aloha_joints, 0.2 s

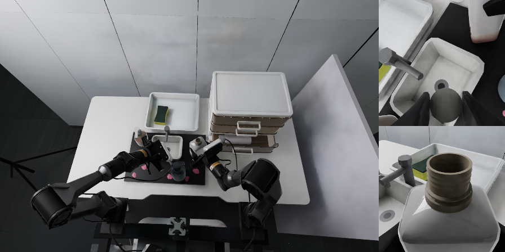R joints 51 103 -18 19 -61 -4, 277 -60 130, 78 53 -33, 56 -83 0, 67. L joints -38 72 -31 -8 12 31, 243 102 158, 50 -44 -75, -82 -53 -24, 31. Camera -86 -45 1047, 46 3 -89, 4 -100 -1
[-0.657, 1.264, -0.544, -0.139, 0.208, 0.535, 0.31, 0.898, 1.805, -0.306, 0.335, -1.061, -0.077, 0.67]

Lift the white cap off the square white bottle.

[-0.602, 1.216, -0.393, -0.092, 0.037, 0.481, 0.20, 0.898, 1.805, -0.306, 0.335, -1.061, -0.077, 0.59]
